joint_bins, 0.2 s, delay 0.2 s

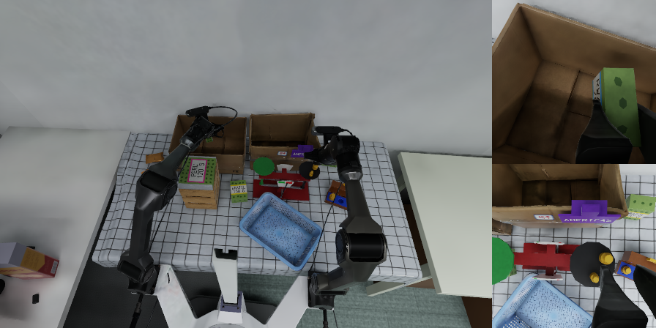R joints 6 89 -89 0 68 -1, 382 -273 258, 41 3 -91, 7 -100 0, 28. L joints -20 126 -115 22 53 -48, 553 160 152, 57 10 -82, 30 -95 9, 28. Camera -155 -40 1026, 54 3 -84, 7 -100 2

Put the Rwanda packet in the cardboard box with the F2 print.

128 128 128 128 128 128 71 130 142 127 144 134 102 0
